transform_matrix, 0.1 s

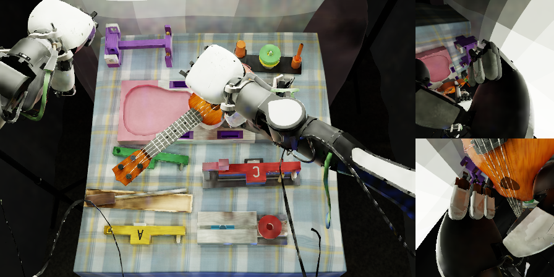R 524 -2 76, -9 29 -95, -76 -64 -12, 73, tips 39 124 72, 43 26 87, 26 79 3, 39 82 -12, 57 74 -22. L 573 267 133, -4 -14 -99, 97 -23 0, 85, tips 17 -128 83, 20 -20 91, 19 -76 14, 35 -76 4, 52 -75 -7. Camera 151 -9 869, 34 3 -94, 1 -100 -3
right matrix: 0.648 -0.757 -0.092 0.524 -0.710 -0.643 0.289 -0.002 -0.277 -0.122 -0.953 0.076; gripper: 0.073; thumb: 0.039 0.124 0.072; index: 0.043 0.026 0.087; middle: 0.026 0.079 0.003; ring: 0.039 0.082 -0.012; little: 0.057 0.074 -0.022
left matrix: 0.225 0.974 -0.036 0.573 0.964 -0.228 -0.139 0.267 -0.143 -0.004 -0.990 0.133; gripper: 0.085; thumb: 0.017 -0.128 0.083; index: 0.020 -0.020 0.091; middle: 0.019 -0.076 0.014; ring: 0.035 -0.076 0.004; little: 0.052 -0.075 -0.007

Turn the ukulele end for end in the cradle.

right matrix: 0.467 -0.883 -0.044 0.522 -0.838 -0.458 0.296 -0.019 -0.281 -0.101 -0.954 0.079; gripper: 0.030
left gripper: 0.091; thumb: 0.018 -0.128 0.083; index: 0.020 -0.021 0.091
